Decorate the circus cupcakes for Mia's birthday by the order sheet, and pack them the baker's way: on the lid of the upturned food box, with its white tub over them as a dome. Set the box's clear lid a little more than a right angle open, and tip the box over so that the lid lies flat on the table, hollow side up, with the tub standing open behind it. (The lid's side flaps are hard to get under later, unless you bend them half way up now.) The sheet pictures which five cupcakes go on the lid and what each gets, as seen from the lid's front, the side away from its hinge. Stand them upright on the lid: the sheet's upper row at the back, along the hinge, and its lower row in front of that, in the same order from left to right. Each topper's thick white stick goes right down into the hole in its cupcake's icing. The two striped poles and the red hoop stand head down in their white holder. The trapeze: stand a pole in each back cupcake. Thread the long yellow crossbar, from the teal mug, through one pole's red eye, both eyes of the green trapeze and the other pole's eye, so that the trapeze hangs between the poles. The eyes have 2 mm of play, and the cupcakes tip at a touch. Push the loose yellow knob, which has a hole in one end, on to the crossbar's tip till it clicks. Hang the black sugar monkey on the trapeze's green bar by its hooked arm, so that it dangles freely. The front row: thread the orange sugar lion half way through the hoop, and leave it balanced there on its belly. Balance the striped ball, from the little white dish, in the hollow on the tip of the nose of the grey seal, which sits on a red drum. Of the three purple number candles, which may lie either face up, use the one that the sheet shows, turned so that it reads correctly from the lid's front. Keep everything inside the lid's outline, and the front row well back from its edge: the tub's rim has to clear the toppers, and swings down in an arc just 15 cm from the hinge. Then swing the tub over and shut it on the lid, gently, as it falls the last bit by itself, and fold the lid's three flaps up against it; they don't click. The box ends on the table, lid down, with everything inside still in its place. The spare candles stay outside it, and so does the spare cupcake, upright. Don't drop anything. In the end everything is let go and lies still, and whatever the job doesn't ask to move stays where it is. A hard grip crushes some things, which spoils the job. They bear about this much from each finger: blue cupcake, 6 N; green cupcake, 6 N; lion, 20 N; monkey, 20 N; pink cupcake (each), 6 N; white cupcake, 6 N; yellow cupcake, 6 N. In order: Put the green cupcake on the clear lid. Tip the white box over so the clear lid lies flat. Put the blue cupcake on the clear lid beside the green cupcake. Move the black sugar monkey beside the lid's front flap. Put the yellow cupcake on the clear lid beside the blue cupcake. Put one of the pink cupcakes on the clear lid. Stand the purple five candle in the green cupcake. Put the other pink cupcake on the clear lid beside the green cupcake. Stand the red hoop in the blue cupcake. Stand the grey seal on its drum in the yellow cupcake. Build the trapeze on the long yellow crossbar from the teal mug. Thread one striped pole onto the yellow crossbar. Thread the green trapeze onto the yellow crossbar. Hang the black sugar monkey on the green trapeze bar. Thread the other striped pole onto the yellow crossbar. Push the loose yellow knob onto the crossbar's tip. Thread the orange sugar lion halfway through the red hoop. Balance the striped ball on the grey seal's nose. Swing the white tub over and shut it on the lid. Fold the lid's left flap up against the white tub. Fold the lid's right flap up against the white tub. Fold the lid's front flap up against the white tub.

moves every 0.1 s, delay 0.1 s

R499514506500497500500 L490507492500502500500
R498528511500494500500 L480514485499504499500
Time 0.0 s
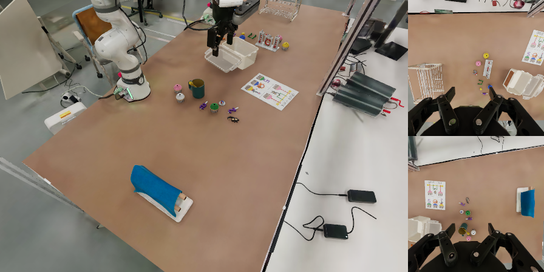C554 R513612419501600501440501420088e410555478 L638613634493600504450500414088e547557701

R497541516500491500500 L470520477499506499500
R496536515500491500500 L473517480499505498500
R493537517499492499500 L470518481498504498500
R491536517499492498500 L470519483498503498500
R489540519499492498500 L468522482498503498500
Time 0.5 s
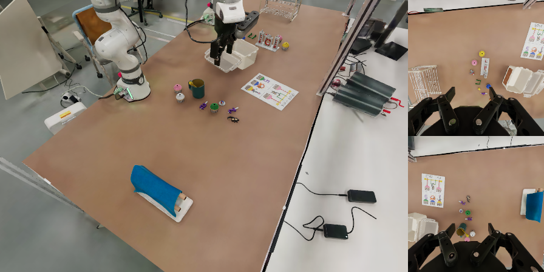C554 R515624422499600502446501416088e410555479 L630619627493600505444500417088e544556701

R489533516499493498500 L472518485498502498500
R489535517499494498500 L471520483498501498500
R490537517499494498500 L470521482497501498500
R490541518499493498500 L468524480497501498500
R490534516499494498500 L472519484497501498500
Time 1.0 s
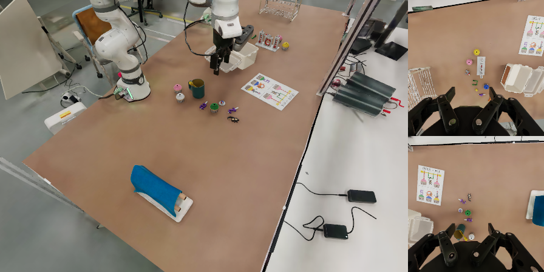C554 R514639427499600501452501412088e408554481 L621628620494600505440500420088e540555701

R490535516499494498478 L471520484498501498500
R490536516499494498478 L471521483498501498500
R490540517499494498480 L469524480497501498500
R491532514499495498491 L473520484497500498500
R491534514499495498500 L473521484498500499460
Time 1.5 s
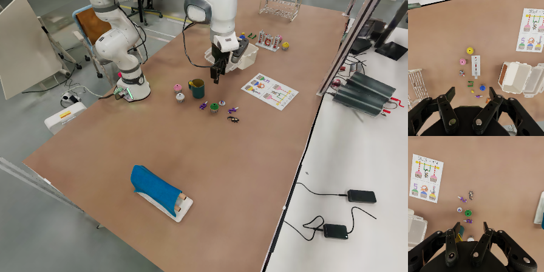C554 R512654432499600501456500410066e408554482 L612637613495600504437500423088e537554701

R493536514499494498500 L472521483498500499460
R493541515499494498500 L470524480497501498460
R494535513499494499500 L474520483497501498466
R495537513499494499500 L474521483498501499476
R496539512499494499500 L474522482498500499486
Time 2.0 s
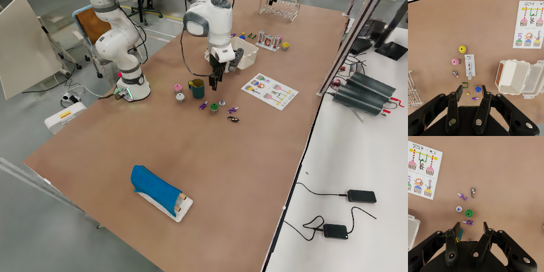C554 R510667437499600501461500408066e409554482 L602645607496600504434500425049e536554700

R496544513499494499500 L472525479498501499500
R496537510499494499500 L477522481
R497538510499494499500 L476524480498501499500
R497539510499493499500 L477526479
R497543511499493499500 L475529477498501498500
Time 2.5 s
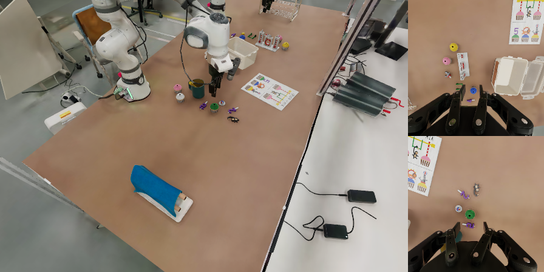C554 R510682442500600501465500406066e414556480 L593654601496600503432500426040e535554698

R497536509499494499500 L479524481
R497538509499493499500 L479525481499501498500
R497540509499491499500 L480526480499502497500
R497544510499490499500 L478529478499502497500
R497537508499492500500 L482525481499502497500
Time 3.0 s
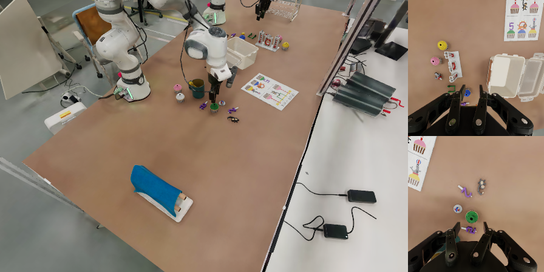C554 R509696446500600501471501404066e420558478 L584663595496600502430499428040e537556695

R498524504499494500500 L480527480499502497500
R499511501499496499500 L480529479498502497500
R500501498499497499500 L478530478498502497500
R500497498498497499500 L482525482499502497500
R500497498498497499500 L485523484499502498500
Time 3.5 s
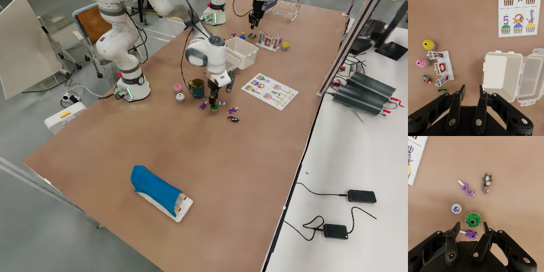C554 R508705448499600501475501403066e425560476 L575673588497600502428499431040e539558690

R500497498499497499500 L489520485499502498500
R499497499 L491518486498502497500
R499497500 L492516487498502497500
R498498500 L492513488498501498500
R498498500 L493511490
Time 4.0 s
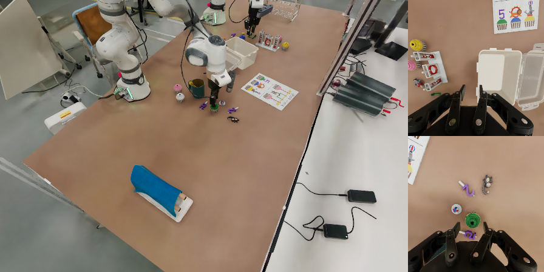C554 R509704448500600500477500403066e425560476 L570680584498600502425500434040e541560686

R498498500 L495509491499501498500
R497499500 L496508492
R497499500 L495508491499501497500
R498500500 L495508490
L496506491
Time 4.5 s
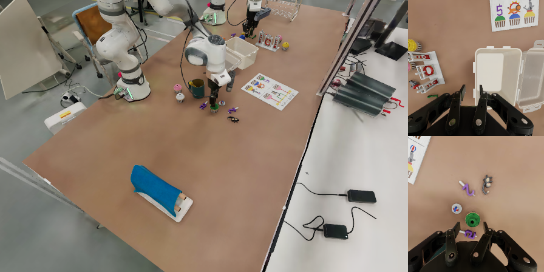C554 R508704448500600500478500403066e424560476 L568683583498600502424500435040e542561684

L498503492
L500501493
L501500494
L501500494
L501500494
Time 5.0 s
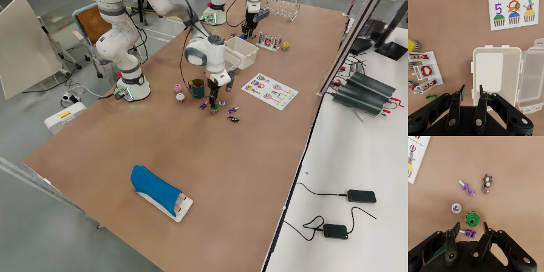C554 R508704448500600500477500403066e424560476 L567685582499600502424501435040e542561683

L501500495
L500500496
L500501498
hold
hold
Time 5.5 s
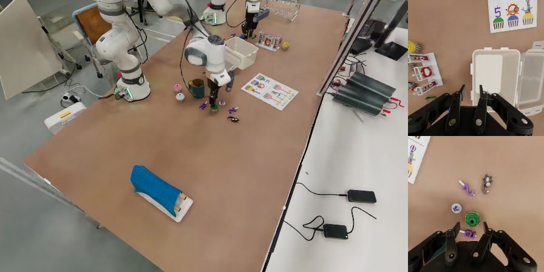C554 R508704448500600500477500403066e424560476 L567685581500600501424501435040e542561683

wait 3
R501510500 L500510500
R501519500 L500518500
R501521500 L500520501
R500524500 L499522502
R501523500 L500521503
R501520499 L501518503
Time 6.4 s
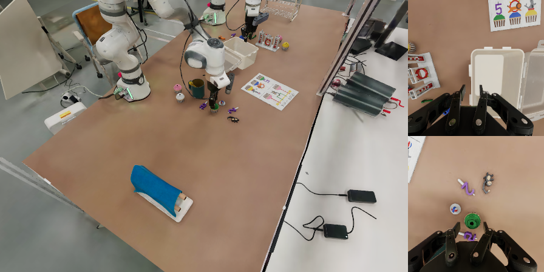C554 R508708448501600500477501403066e427561475 L567690580500600501424501435040e544563681

R502515499 L501513504
R502513498 L501511504
R502512498 L501509505
R502513498 L502510505
R502514498 L502510505
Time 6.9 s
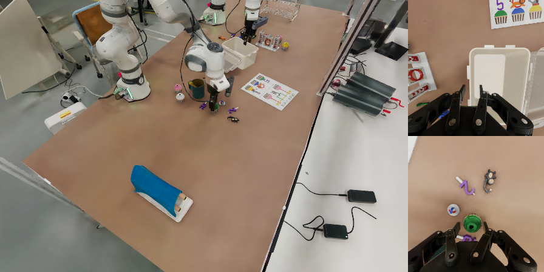C554 R508712448501600501478501403066e429563474 L567695580500600501424500435040e546565678

R502514498 L502511505
R502511498 L501508505
R502508498 L501506505
R503506497 L501503505
R503505497 L502501505
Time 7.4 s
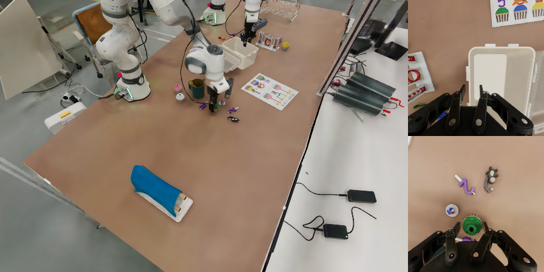C554 R508715448501600501478501402066e431564473 L567697580499600501424500435040e547566677

R503504497 L502501506
R503503497 L502501506
R502502497 L502500505
R501501498 L501499505
L500498504
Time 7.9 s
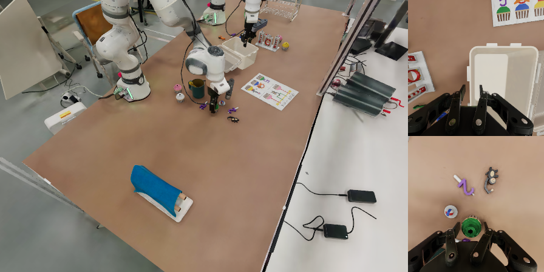C554 R508716448500600501478501402066e432565473 L567698580500600501424500435040e547566677

L500497503
L500496502
L500497501
L500498501
hold
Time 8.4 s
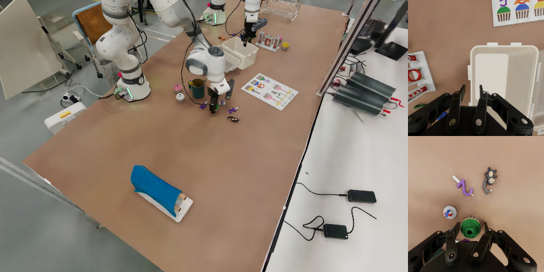C554 R508716447500600500477500403066e433565472 L567698581500600501424501435040e546565678

hold
hold
hold
hold
R499499500500500500487 L500500499500501501460
R499499500500500500487 L500500499500501501460
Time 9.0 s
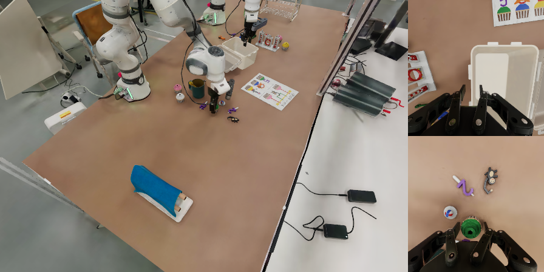C554 R508716448500600500477500403065e433565473 L567698581501600501424501435038e546565678

R499499501500500500489 L500500499500501501464
L500500499500501501474
L500500499500501501484
L500501499500501501495
L500501499500501501495
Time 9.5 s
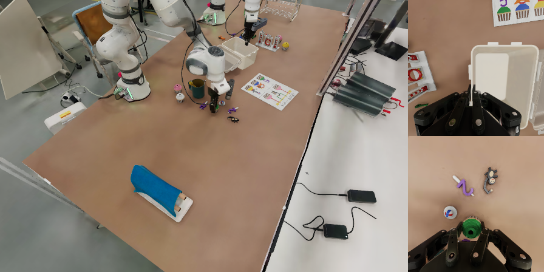C554 R508716448500600500477500403053e433565473 L567697581501600501424501435006e546565678

L500501499500501501495
hold
hold
hold
hold
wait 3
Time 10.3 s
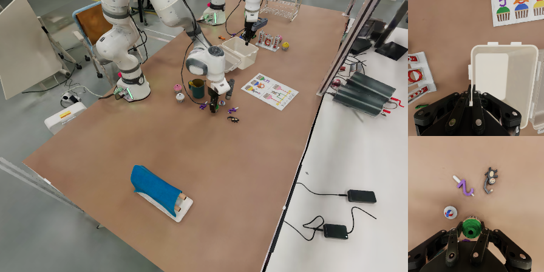C554 R508716448500600500477500403053e433565473 L568697581500600501423501436006e546565678

hold
L501495497500502500495
L504489494500505500495
L511489486500512500495
L518490478500518500495
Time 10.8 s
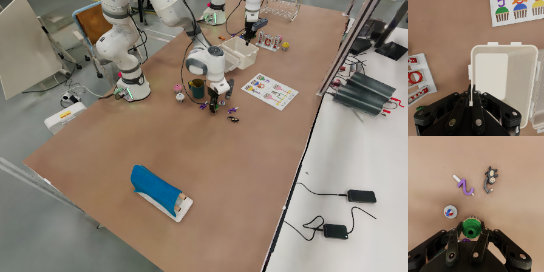C554 R508716448500600500477500403053e432565473 L568697581500600501421500438006e547566678

L522492471500523500495
L524495468500525500495
L523497466501526499495
L522497464501526498495
L519497463501527498495
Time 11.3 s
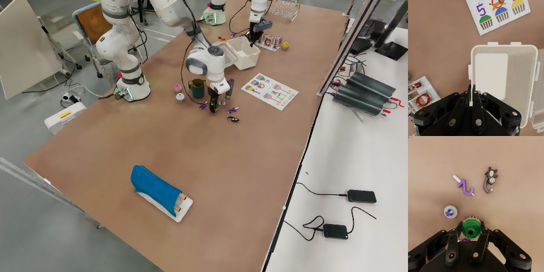C554 R508716448500600500477500403053e432565473 L575695572499600500407499463006e552570674

L517497461501527498495
L515496461501527498495
L514496461500526498495
L511496461500526498495
L509497462501527498495
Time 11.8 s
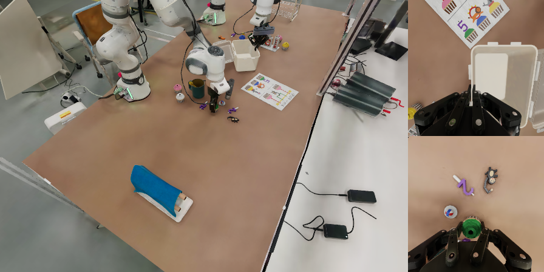C554 R508716448500600500477500403053e432565473 L580696560499600499400499496006e557578667

L506497462501527498495
L504496461501527498495
L501496461501526498495
L499496462501526497495
L499495467500523494495
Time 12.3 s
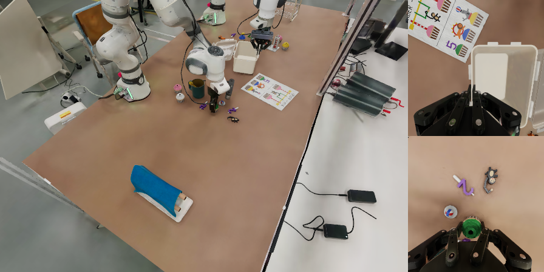C554 R508716448500600500477500403053e432565473 L581696548498600499404498529006e560588660

L499494471499519492495
L500489481497512487495
L501483488495506484495
L502477493492503481495
L503473498490501478495
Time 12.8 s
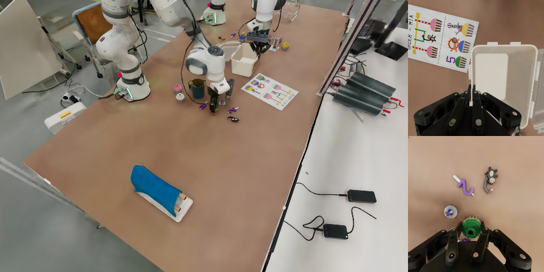C554 R508716448500600500477500403053e432565473 L580695539505600496412506547006e558592656

L503471504490499477495
L503471508489498476495
L503472510489498476495
L503474511489497477495
L504476512489497477495
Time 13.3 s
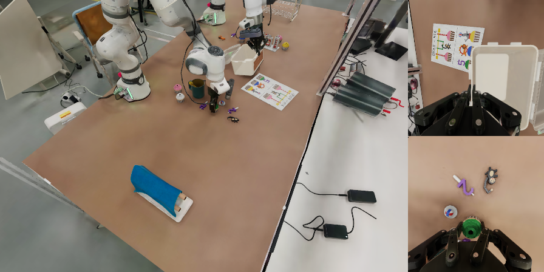C554 R508716448500600500477500403053e432565473 L579688537527595484417531546006e552583659

L503477512489498478495
L502479512489498479495
L501480511489498479495
L500482511489499480495
L499483511488499480494
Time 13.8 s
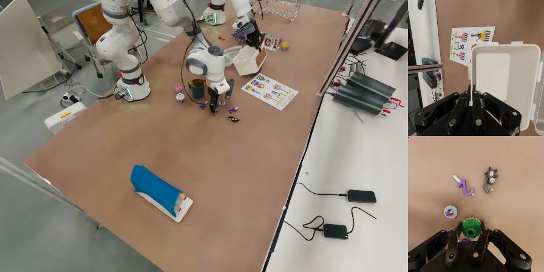C554 R508716448500600500477500403053e432565473 L580683537549583475427555540006e544577662

L498485512488499480494
L497486512488499481494
L496488513488499481494
L495489514488499481494
L494491514489499482494
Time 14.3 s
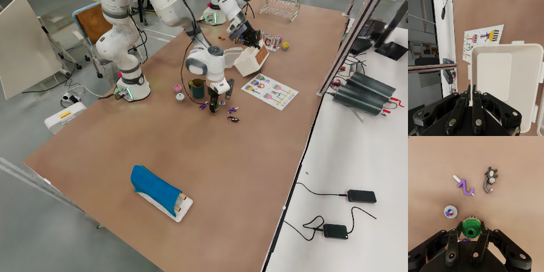C554 R508716448500600500477500403053e432565473 L578680538566567465442574533007e537574662

L494493514489499483494
L495496514491499485494
L496497513491499487493
L496499512492499488493
L497501511492499489493
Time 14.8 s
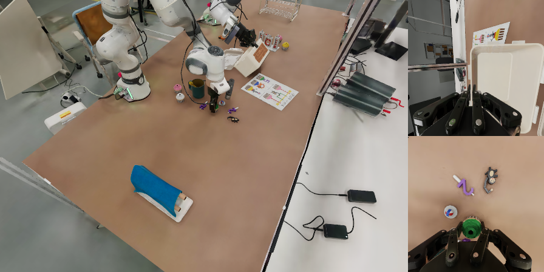C554 R508716448500600500477500403053e432565473 L575678540576550460456586525007e532574661

L497502510493500489494
L497504509493500489494
L499504507494500492494
L501504506495500495494
L503503504496500497494
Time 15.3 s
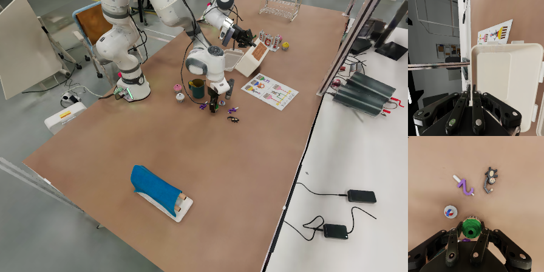C554 R508716448500600500477500403053e432565473 L573678542581540458466592520007e529574660

L504503504497500498494
L504503503497500498494
L503503503497501498494
L502503503
L501503503
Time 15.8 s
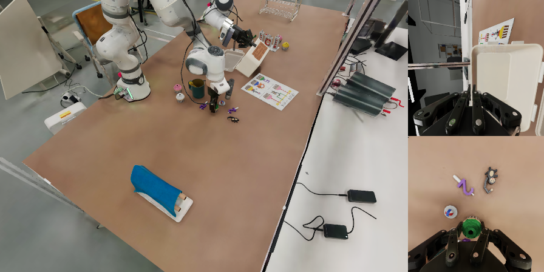C554 R508716448500600500477500403053e432565473 L573678542582538457467593519007e528574660

L501503503
L501503502
L501503502
L501503502
L500503502
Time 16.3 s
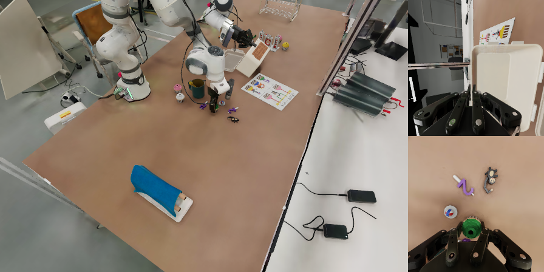C554 R508716448500600500477500403053e432565473 L574678543582536456469593518007e528575660

L500503502
L500503502
L500503502
L500503502
L500503501
L500502502
R501495500 L500502502500499501524
R501490500 L500503502500499501524
R501490500 L500502501500499501523
